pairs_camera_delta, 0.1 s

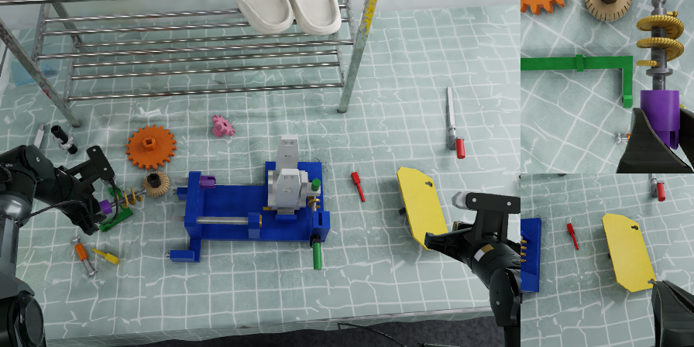R 326 89 717, 11 -21 97, 99 10 -9, 0. L -315 70 842, 16 36 92, 55 74 -38, 28. Camera 899, -1 -43 -90

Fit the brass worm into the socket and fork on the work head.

R: position x=+0 y=+0 z=+0 rotation rx=+0.0 ry=-0.1 rz=+0.0 | L: position x=+32 y=-25 z=-15 rotation rx=+4.4 ry=-1.4 rz=+6.9 grip=-28
